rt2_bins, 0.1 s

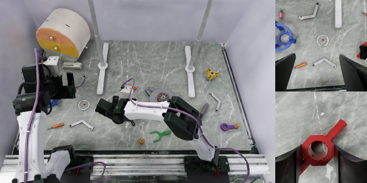R 257 70 32, 69 -12 -71, -17 -99 1, 57. L 254 320 240, 75 -8 -65, -5 -100 7, 90. Camera -175 42 954, 51 -4 -86, -1 -100 4

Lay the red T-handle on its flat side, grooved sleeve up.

0 129 127 134 139 131 130 209 128 128 128 128 128 128 1
